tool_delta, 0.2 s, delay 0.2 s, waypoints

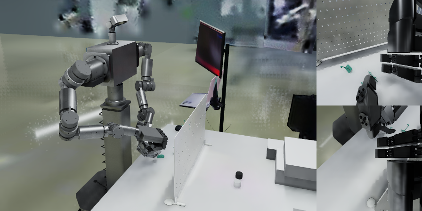R -64 845 1593, -28 96 10, -88 -30 37, 18, tips -109 -55 139, -104 -73 136, -81 -90 136, -51 -80 42, -35 -101 42. L -6 960 1778, 86 51 -3, 10 -22 -97, 42, tips -108 56 142, -118 99 142, -94 116 143, -46 83 42, -29 104 40. Camera 1015, 0 34 94, 100 0 0

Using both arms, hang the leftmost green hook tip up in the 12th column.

R498501497501499500498t500500500i500500500r499500499l499500499 L495499508499501500498t500500500i500500500m500500500r500500499l500500499
